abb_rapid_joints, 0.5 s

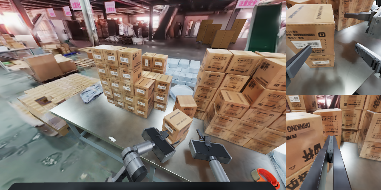R joints 71 -92 -86 -117 -13 19 14, 503 -350 212, 97 -15 -19, -15 -99 -2, 0. L joints -80 -121 154 -99 22 58 3, 459 -171 223, 50 -74 -46, -83 -56 1, 78. Torso joints 651. Base. Head 0 36. Camera 141 -1 754, 81 0 -58, 0 -100 0
T_ROB_R: MoveAbsJ [71.1,-91.9,-85.9,-116.6,-13.1,18.9,13.8], vmax, fine, tool0;
T_ROB_R: g_MoveTo 0.0;
T_ROB_L: MoveAbsJ [-80.5,-121.1,153.6,-98.6,21.5,57.8,3.5], vmax, fine, tool0;
T_ROB_L: g_MoveTo 77.8;
Set_torso [651.5];
Set_base [0.0,0.0,0.0];
Set_head [0.0,36.0];

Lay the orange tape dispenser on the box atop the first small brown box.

T_ROB_L: g_MoveTo 76.0;
Set_base [-25.6,0.2,0.0];
